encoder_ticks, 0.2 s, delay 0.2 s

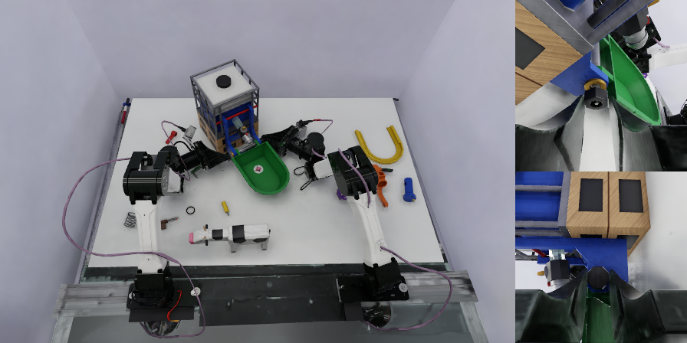R joints 17 152 85 67 -37 91, 530 -12 60, 59 81 1, 1 0 -100, 22. L joints -2 136 58 80 61 -53, 450 140 65, 48 -88 2, -56 -28 78, 25. Camera -169 60 981, 52 -3 -86, -3 -100 2
2240,3773,3012,2807,1629,3079,22,2028,3596,2705,2963,2737,1444,25

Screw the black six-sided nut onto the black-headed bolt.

2240,3773,3012,2807,1629,3079,0,2014,3551,2664,2949,2719,1697,0
